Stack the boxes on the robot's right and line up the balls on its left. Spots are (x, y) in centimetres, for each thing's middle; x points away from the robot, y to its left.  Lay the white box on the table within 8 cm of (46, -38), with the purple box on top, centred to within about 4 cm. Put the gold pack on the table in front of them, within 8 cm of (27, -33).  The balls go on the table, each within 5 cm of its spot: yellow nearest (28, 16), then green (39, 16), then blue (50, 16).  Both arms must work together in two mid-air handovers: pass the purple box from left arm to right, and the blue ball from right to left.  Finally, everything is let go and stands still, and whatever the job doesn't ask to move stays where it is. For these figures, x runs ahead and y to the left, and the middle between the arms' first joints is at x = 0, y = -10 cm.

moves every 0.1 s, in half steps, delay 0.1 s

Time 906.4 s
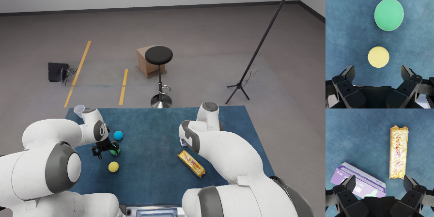C550 R546718368500600499427500432085e541594266 L412734352510594467595500530085e418593286

hold
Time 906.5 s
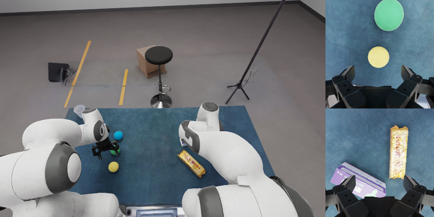C550 R546718368500600499427500432085e541594266 L412734352510594467595500530085e418593286

done
